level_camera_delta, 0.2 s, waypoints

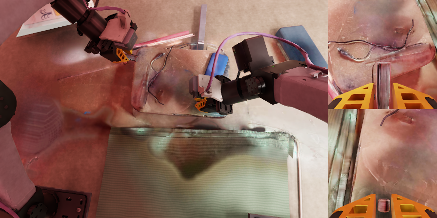R 72 536 166, -70 71 0, 1 2 100, 11. L -123 457 276, 54 81 -24, -39 -2 -92, 15. Camera 552, -5 96 26, 100 5 0

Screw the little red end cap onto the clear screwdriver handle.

R500475503503499488489 L500500500500500500485
